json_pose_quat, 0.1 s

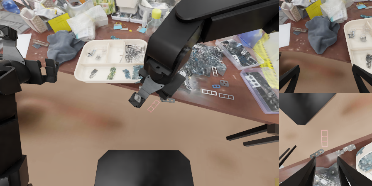R 410 -27 76, 2 0 -100, 66 75 1, 39. L 499 349 109, 83 10 -55, 1 -99 -16, 99. Base. Camera 219 26 408, 50 0 -87, 0 -100 0
{"right": {"position": [0.410, -0.027, 0.076], "rotation": [0.008, 0.351, 0.936, 0.003], "gripper": 0.039}, "left": {"position": [0.499, 0.349, 0.109], "rotation": [0.073, -0.878, 0.034, -0.471], "gripper": 0.099}, "base": [0.000, 0.000, 0.000]}

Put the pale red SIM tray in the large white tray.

{"right": {"position": [0.405, -0.027, 0.061], "rotation": [0.007, 0.347, 0.938, 0.001], "gripper": 0.040}, "left": {"rotation": [0.073, -0.879, 0.034, -0.470]}, "base": [0.000, 0.000, -0.001]}
